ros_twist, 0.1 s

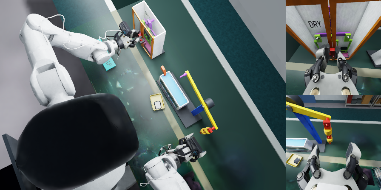R 423 -177 212, 94 8 -34, 8 -100 0, 90. L 433 467 153, 98 9 -20, 9 -100 -2, 16. Camera 187 -75 1213, 10 21 -97, 90 -45 0

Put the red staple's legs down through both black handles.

right_twist: {linear: {x: 0.000, y: 0.000, z: 0.000}, angular: {x: 0.00, y: 0.00, z: 0.00}}
right_gripper: {position: 0.090}
left_twist: {linear: {x: 0.002, y: 0.000, z: -0.008}, angular: {x: 0.00, y: 0.00, z: 0.00}}
left_gripper: {position: 0.000}
